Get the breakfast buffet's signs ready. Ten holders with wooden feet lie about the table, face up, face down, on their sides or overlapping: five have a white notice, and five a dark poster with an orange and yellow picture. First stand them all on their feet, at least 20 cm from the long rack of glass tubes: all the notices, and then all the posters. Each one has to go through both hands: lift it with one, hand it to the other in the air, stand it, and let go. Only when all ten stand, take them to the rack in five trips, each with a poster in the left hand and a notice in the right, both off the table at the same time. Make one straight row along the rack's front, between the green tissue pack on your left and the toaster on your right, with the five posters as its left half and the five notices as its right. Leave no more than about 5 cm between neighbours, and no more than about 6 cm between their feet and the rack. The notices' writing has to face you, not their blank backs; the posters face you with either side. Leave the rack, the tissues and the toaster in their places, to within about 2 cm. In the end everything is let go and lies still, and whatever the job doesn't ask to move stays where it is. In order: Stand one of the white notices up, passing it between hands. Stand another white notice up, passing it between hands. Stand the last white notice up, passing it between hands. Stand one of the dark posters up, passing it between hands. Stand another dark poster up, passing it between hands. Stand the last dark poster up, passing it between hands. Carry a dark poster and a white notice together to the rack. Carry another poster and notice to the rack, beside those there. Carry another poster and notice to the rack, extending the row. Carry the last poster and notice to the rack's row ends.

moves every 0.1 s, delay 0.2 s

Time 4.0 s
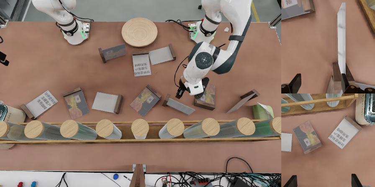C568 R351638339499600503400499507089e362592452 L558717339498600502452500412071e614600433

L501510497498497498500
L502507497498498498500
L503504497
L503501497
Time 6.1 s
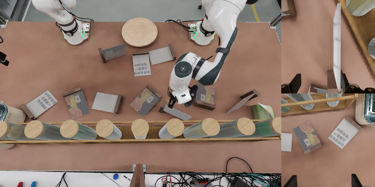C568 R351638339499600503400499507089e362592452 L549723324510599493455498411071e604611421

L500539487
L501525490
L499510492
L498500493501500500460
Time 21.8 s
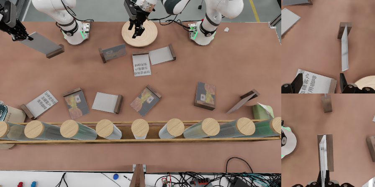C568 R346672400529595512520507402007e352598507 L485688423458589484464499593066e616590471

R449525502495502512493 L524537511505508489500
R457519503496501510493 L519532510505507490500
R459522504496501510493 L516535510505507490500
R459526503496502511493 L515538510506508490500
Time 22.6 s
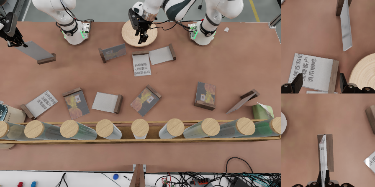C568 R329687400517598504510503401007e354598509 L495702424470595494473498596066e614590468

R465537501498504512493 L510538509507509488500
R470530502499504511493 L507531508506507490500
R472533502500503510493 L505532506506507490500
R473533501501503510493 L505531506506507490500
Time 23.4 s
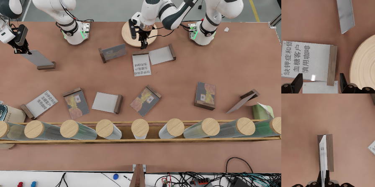C568 R322706401508600498502498400007e355597507 L499717426484599504481492598066e606593461

R478517500502499507493 L506523501503507491500
R479514500502499507493 L506521501503506492500
R479511500502499507493 L506519500502506492500
R479510500501499507493 L507517500502506492500
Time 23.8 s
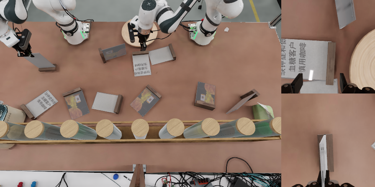C568 R321713401506600499501498400007e355595503 L500722427489599509484489598066e602594458

R480510500501499506493 L507517499501506492500
R480510501501499506493 L507517499501506493500
R480508501502499506493 L507515499501506493500
R480505501502498506493 L507513499500505494500
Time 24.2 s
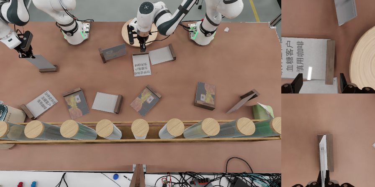C568 R320716401505600498500498400007e354595501 L500725427493599512485487598066e599596455

R481504501502498506493 L507511499500505495500
R481504501502498506493 L506509499499505495500
R481504501502498506493 L507508499499504495500
R481504501502498506493 L507508499499504495500
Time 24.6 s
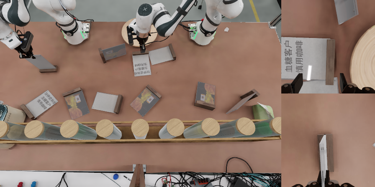C568 R320717401505600498500498400007e354594500 L500726427494599513486487598066e598596454

R483503501502499505493 L505507500500503496500
R487502501502499503493 L502506500500502498500
R490501501502499503493 L501504500
R492501501
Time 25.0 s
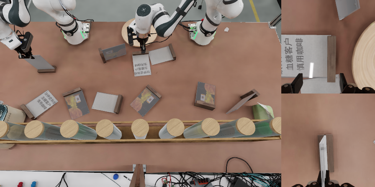C568 R318718401502600498501498400007e354594499 L502728427498599512489488599066e597597454

R494500500
R497500500 L500498500
L500498500
L500498500
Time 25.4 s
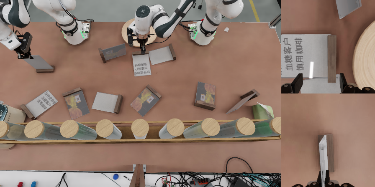C568 R316718401500600499502499400007e354594498 L502729427499599512489488599066e596597453

hold
hold
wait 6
R502500501500500500529 L498511509501500500500
R502500501500500500529 L496524517
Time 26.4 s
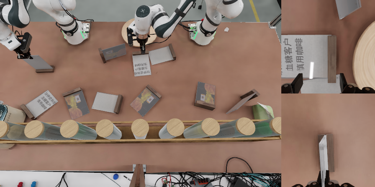C568 R315718401500600500502500400007e354593497 L501728426499599512489488599066e596597453

R502500501500500500529 L495529520502499500500
R502500500500501499517 L493541521
L493549518
L494543513
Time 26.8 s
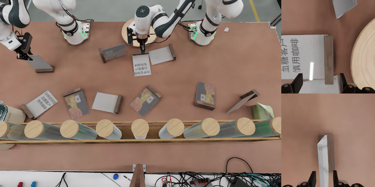C568 R315718401499600500502500400034e354593497 L501732429499599513491487599066e595598453

R501486499 L495547511
R501474499 L496548509
R501471499 L496540507
R502460499 L497529505
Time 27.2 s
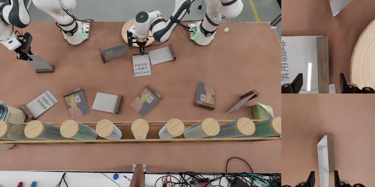C568 R315718401499600501502501400036e354593498 L500743433499599514491486599066e589602449

R504453500497500498500 L497518503
R506460500497500498500 L497509501500498500460
R508470501496500497500 L496504501499498500460
R509482501497500496500 L496504501499498500460
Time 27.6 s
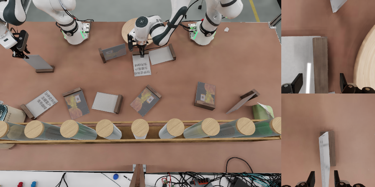C568 R313710401497600503502503400036e355594500 L500751434499599514491486599065e585605447

R509489502497500496500 L496504501500498500460
R509492501498500496500 L497504501500498500466
R509492501498500496500 L497504501500498500477
R509492500498500496500 L497504500500499500477
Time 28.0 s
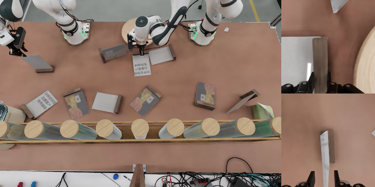C568 R313706401497600502502502400036e356595503 L500751434499599514490486599024e585605447

R507493500498500497500 L498504500500499500477
R505495499 L498504500
R503498499 L499504500
R502501499 L499504500
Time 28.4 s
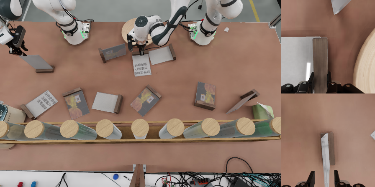C568 R315704401499600501501501400036e356596505 L500751434499599514488486598024e585605447

R501503499 L500504500
R507481499505501499531 L500492500499501500490
R514459499509504498531 L499480500
R524440495513506498538 L497466499496503501490
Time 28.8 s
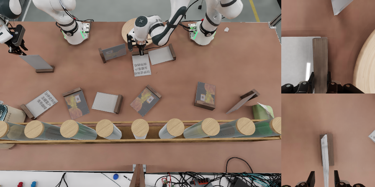C568 R316703401500600500501500400036e356597506 L499751434499599514488486598024e585605447

R530430490514509499524 L496452498493504501490
R539434487514510500511 L495438498489506501490
R545442486514510500500 L496429498485507501490
R544458486513509501500 L496430497485507501490
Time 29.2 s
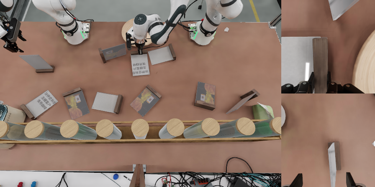C568 R324688402505599511498512401075e356596505 L497747434497599510491490599024e586604448

R540470484513509501500 L498435497486507501490
R536479483512508502500 L499442495487506501490
R523489483510507502500 L503457494490504500490
R524491482510507502500 L501460493490504500490
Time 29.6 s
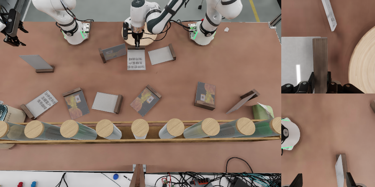C568 R340672401509598520493521402075e356595503 L492731434495600497499503600024e591599455

R528491482511508502500 L498461493490504500490
R534488482511508502500 L494457493489505500490
R527491482510507503500 L496461494491504500490
R529492481510507503500 L495459494490504500490
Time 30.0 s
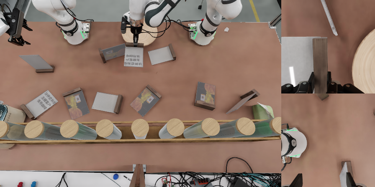C568 R350667400511596527491528405075e357593497 L489724432493599488504512599024e594597458

R532494481510508502500 L493458493489504500490
R537493480511508502500 L491455491488505500490
R529496481509507503500 L494460493490503500490
R531497480509507503500 L491461493490504500490
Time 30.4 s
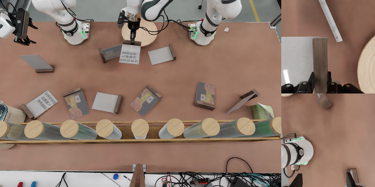C568 R361663398513593533488535407075e357592492 L485716431491597480508521597024e595597460

R534497480510508503500 L490461492489504500490
R539496480511508502500 L486460491488505500490
R530499480509507503500 L489465493490503500490
R532500478509507503500 L486467492490503500490
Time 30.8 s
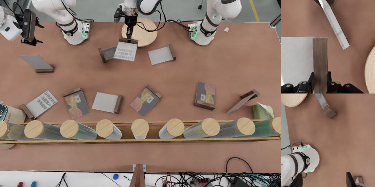C568 R372660397515591539485541410075e359590486 L479709429488595471513530594024e595596461

R535500478510508503500 L483469491490504500490
R541499478511508502500 L479470490488505501490
R532502479510507503500 L483474491491504500490
R533503478510507503500 L481476492490503500490
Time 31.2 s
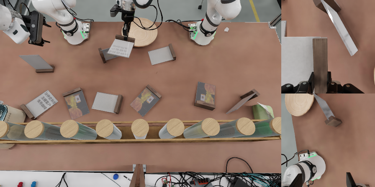C568 R383657395518588544483547413075e360590480 L474703428485592463517540590024e594597461

R536504478510508503500 L479476490490504500490
R542503478511508503500 L475475489488504501490
R533504479509507504500 L480477491490503500490
R535505478509507504500 L480478490490503500490
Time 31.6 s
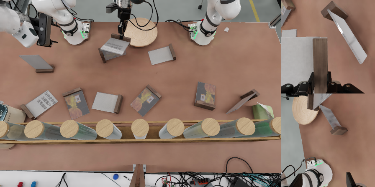C568 R395655394521584550481553418075e362589473 L467699426482588455521548585024e591598461

R538505477510507503500 L478478489489504500490
R543505477511508503500 L475477488488504501490
R534507478509507503500 L480479490490503501490
R535508477509507504500 L481480490491502501490
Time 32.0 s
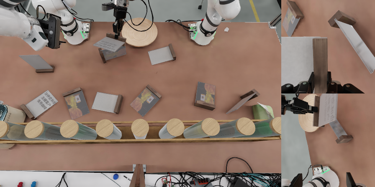C568 R406652392524581554479559422075e365589467 L460696424478583448525556579024e587601461

R534509478509507504500 L483480490491502501490
R534508479509507504500 L484480489491502500490
R531509479509506504500 L486480490492502500490
R522511480508506504500 L490481492493501500490
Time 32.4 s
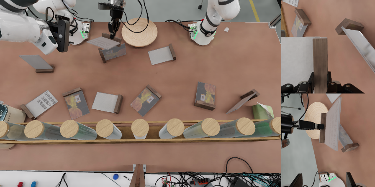C568 R417651390526577558478564426075e367590460 L454695423474578443527562573024e583603460

R518512480507506504500 L491481493494501500490
R515512481506506504500 L493481493494500500490
R514512482506506504500 L494481493494500501490
R514511483505505504500 L496481493495499501490
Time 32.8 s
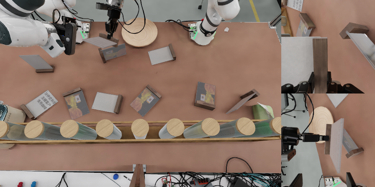C568 R424650389527574561477567430075e369591455 L449695422472575440529566569024e580605460

R513512483505505504500 L497482493495499501490
R513513483505505504500 L497482493496500500490
R512513483505505504500 L497481493495500500490
R511514483505505504500 L497481493496500500490
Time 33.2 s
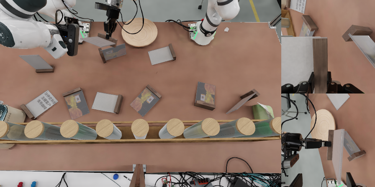C568 R428649388529573562476568431075e370592453 L447694421471573438529568567024e579606460

R508514484505505504500 L499481494496499500490
R505514484505504505500 L500482494497499500490
R503514484504504505500 L501482494497499500490
R503514484504504505500 L502482494497499500490
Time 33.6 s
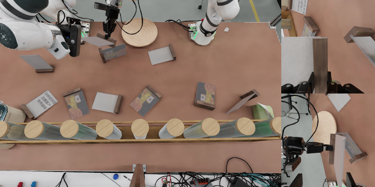C568 R430649388529572563476569432075e371592452 L446694421470572438530569566024e578606460

R503515485504505505500 L502482494497499500490
R503515485504505505500 L503484495
R502515486503504504500 L503487498
R501512488502502502500 L504492499
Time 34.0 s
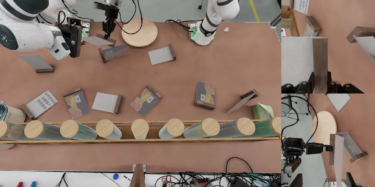C568 R430649387529572564474570433075e371593451 L446692420471571436529570565024e578607460

R500508492 L504495500
R499504495 L504498501
R498499499 L504501501
R498497501 L504503501
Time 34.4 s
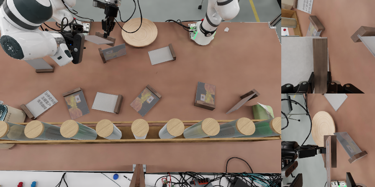C568 R431653384528570565471571436075e373594446 L446689419471570435528571564024e578606461

R498497502 L504503501
R498498503 L503502501
R498499504
R498499504
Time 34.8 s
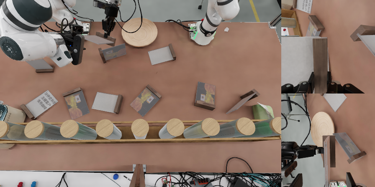C568 R431653383529570565471571436075e373594446 L446690419471570435529571564024e579606461

R498500504
R499500504
R499501504
R499502504
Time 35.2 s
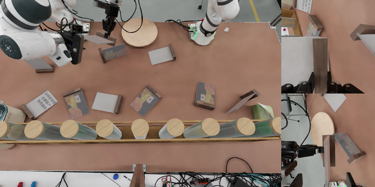C568 R431652383529571565471571435075e373594446 L447689420471570435529571564024e579605461

R499503502
R500503501
R500502499
hold
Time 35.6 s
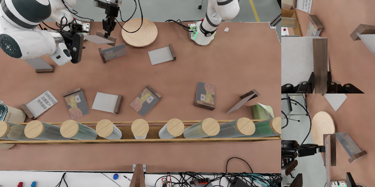C568 R431652384529570565471571436075e372594447 L447689420471570435529571564024e579605461

hold
hold
hold
hold
hold
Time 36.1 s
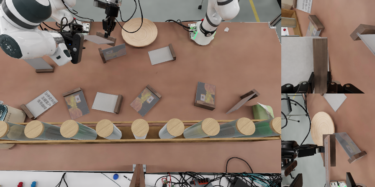C568 R431653384529571565471571436075e372594447 L447689419471570435529571564024e579605461

hold
R502511509499500500493
R505523518498500501493
R507533528498500501485
R507539536498499501492
R503529530498498501492
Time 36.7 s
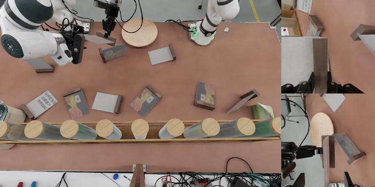C568 R432656385530571564470570435068e372593449 L447689419471570435529571564024e579605461

R499518521498498500460
R497507511498498500460
R496502504498499500460
R497501501498499500460
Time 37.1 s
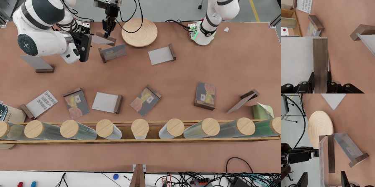C568 R434664393529572563469570435050e371592455 L447689419471570435529571564024e579605461

R497502500499498500474
R497502500499498500481
R497502500499498500493
R497502500499498501493
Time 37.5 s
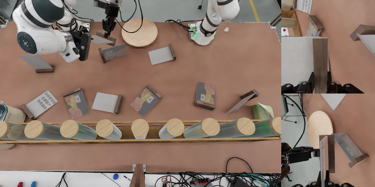C568 R434664393529572563470569435007e370591456 L447689420471570435529571564024e579605461

R497502500499499501493
R497501500
R498501500
R498500500
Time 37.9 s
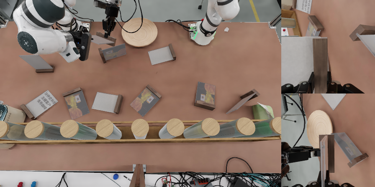C568 R434664393529573563470569434007e371591456 L446690420471570435529571564024e579605461

R498500500
L500500499500499500525
L500500500500499500525
R492500500499499500493 L505493506500498500527
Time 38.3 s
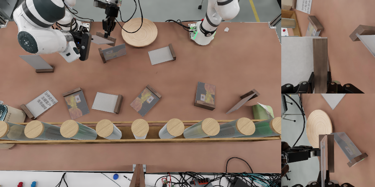C568 R433664394528573562470569433007e370591456 L446690420470570436529571564024e579605461

R490498500499499499493 L510486513501498500518
R486495501498499499493 L521482519502494500518
R483494501497499499493 L532480523503491500512
R479493501496498499493 L545486519505485501525
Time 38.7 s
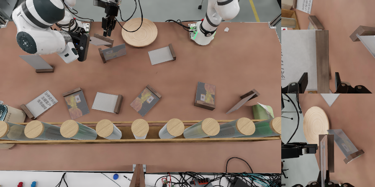C568 R429666393526575562470567432007e370591457 L447688421471571436528570565051e580605461

R476493501495498499493 L554494515506481502514
R482494502496499499493 L547500509504484501513
R480495501496499499493 L549505506505483501505
R478496501495498499493 L551508505506481502500
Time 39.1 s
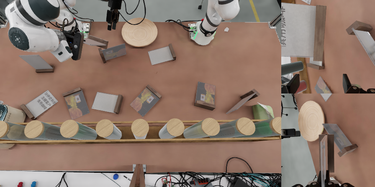C568 R421666392523578559472563428007e368590460 L456683426479574437517567573076e585601464

R482497501496499499493 L543508504505484502500
R480498500495499499493 L546507504505483502500
R478498500495498499493 L550507503506481502500
R482498500496499499493 L545506502505483501500
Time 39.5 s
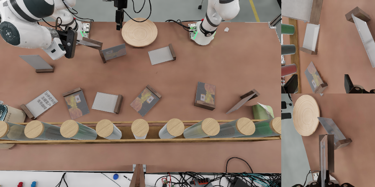C568 R413667392520581555473559424007e366590464 L467684427488578439503562578081e590598465

R480499501495499499493 L548507502505482502500
R478500500495498499493 L551508502506481502500
R482500500495498499493 L544507502505483502500
R480501501495498499493 L547507502505482502500
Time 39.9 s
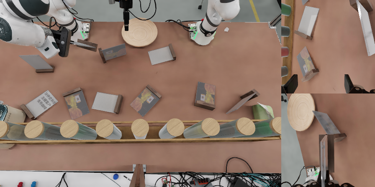C568 R405668392518584551475554420007e365589467 L479686428498582443488556582081e595596466

R478502500494498499493 L550508502506480502500
R482502500495499499493 L544508502505483502500
R481503500495499499493 L547509502505482502500
R479505500494498499493 L550510502505481503500
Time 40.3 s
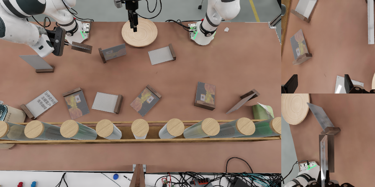C568 R397670391515587547478549416007e363589471 L490688430506586449472550582081e600594467

R483504500495498500493 L544509501504483502500
R481506500494498500493 L547510501505482502500
R480508500493498500493 L550511501506480503500
R485506499493498499493 L543510501505483502500
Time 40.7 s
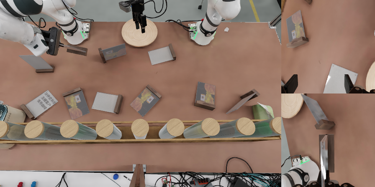C568 R390673391513589543480545413007e361589475 L501691431512589456457544579081e606592468

R483509500492498499493 L546511500505481502500
R480511500491497500493 L548513501506479503500
R485508500493498500493 L539511501505483503500
R484512501492498500493 L542513500505481503500
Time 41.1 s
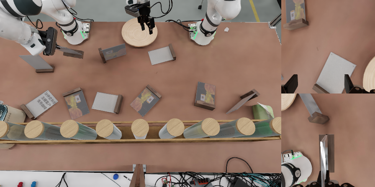C568 R383677390510592537483538409007e360589479 L511694431518592465443538572081e611591470

R483515500491497500493 L543515501506479504500
R481520498489496501493 L546520503507476504500
R481523499488496501493 L548522502508474505500
R483525500487496501493 L547524502508473505500
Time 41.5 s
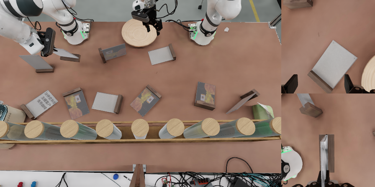C568 R376683390507595530488531406007e359590484 L522698432522594476429533562081e616590471

R484526501487496501493 L546525502508473505500
R487527501487496501493 L544527502508473505500
R488528501487496501493 L543528503508473505500
R491528500488496501493 L541531503508473505500
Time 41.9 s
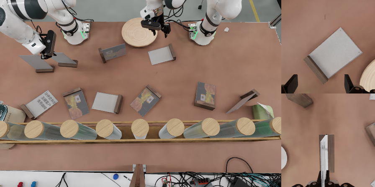C568 R370693389503598519494519402007e357591490 L534705433524597492414525544081e621589472

R492528500489497501493 L540533503508473505500
R494526499490498501493 L539536504508473504500
R494525498491499500493 L538538504508473504500
R496514498494500500493 L528528503505480503500
